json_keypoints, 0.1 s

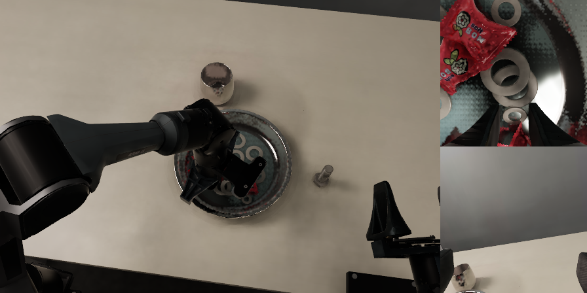R 180 -257 249, 98 20 4, 21 -93 -31, 100. L 251 31 14, 0 0 -100, -89 45 0, 23. Camera -13 -19 741, 42 6 -91, 13 -99 0
{"right": {"points": [62.9, -281.3, 243.5, 168.0, -201.4, 267.0, 192.6, -312.7, 230.0]}, "left": {"points": [250.3, 31.3, 134.0, 231.3, 40.6, 13.9, 270.1, 21.2, 14.1]}}

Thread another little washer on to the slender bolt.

{"right": {"points": [62.9, -281.4, 243.7, 168.0, -201.5, 267.2, 192.6, -312.8, 230.2]}, "left": {"points": [250.1, 31.4, 134.0, 236.2, 38.2, 13.9, 264.7, 23.8, 14.1]}}
